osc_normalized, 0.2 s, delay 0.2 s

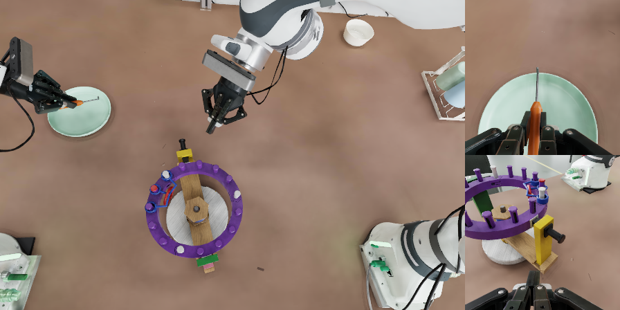R 302 -7 154, -61 43 -66, 57 82 1, 3. L 432 405 67, 16 -56 -81, -96 -28 0, 16. Camera -3 7 706, 38 -11 -92, -4 -99 10

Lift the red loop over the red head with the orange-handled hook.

[0.000, 0.000, 0.000, 0.000, 0.000, 0.000, 0.94, 0.000, 0.000, 0.000, 0.000, 0.000, 0.000, 0.99]
